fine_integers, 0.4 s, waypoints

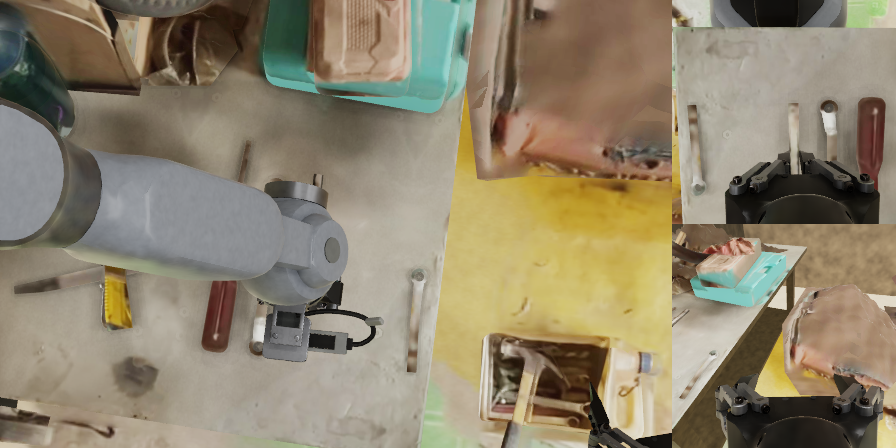R 303 -332 148, 79 20 -58, 25 -97 0, 90. L 362 28 45, 1 0 -100, 0 100 0, 12. Camera 175 -32 1165, 25 3 -97, 11 -99 0
30339,-33150,14798,-26707,-3434,-13871,8980,36186,2829,4537,64,31339,37,1156

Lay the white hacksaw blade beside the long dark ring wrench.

30339,-33150,14798,-26707,-3434,-13871,8980,36072,2499,1409,-8,31402,-39,0
